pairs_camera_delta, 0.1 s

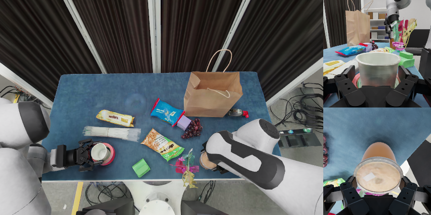R 204 229 753, -31 52 79, 49 80 -33, 72. L -281 207 800, 98 -17 10, 20 90 -40, 80. Camera 869, -1 -41 -91

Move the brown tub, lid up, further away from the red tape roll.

R: position x=+5 y=-3 z=+10 rotation rx=-1.0 ry=+1.0 rz=-1.6 grip=-40 | L: position x=-1 y=+2 z=-4 rotation rx=+0.0 ry=-0.1 rz=+0.0 grip=+5
